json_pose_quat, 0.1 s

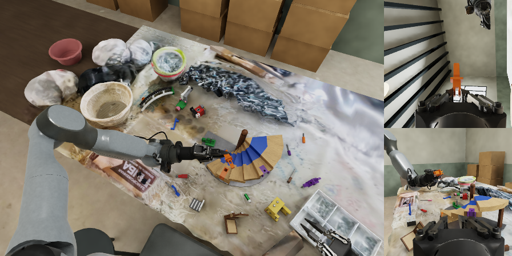R 400 -305 189, 38 90 -20, 92 -39 1, 23. L 491 2 240, 26 -91 33, 14 -30 -94, 15. Camera 135 -39 949, 47 23 -85, 44 -90 0
{"right": {"position": [0.400, -0.305, 0.189], "rotation": [0.348, -0.644, -0.429, -0.529], "gripper": 0.023}, "left": {"position": [0.491, 0.002, 0.240], "rotation": [0.133, -0.064, 0.577, -0.803], "gripper": 0.015}}

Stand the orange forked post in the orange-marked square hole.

{"right": {"position": [0.392, -0.340, 0.171], "rotation": [0.337, -0.658, -0.432, -0.516], "gripper": 0.024}, "left": {"position": [0.497, 0.000, 0.225], "rotation": [0.195, 0.065, 0.623, -0.755], "gripper": 0.000}}
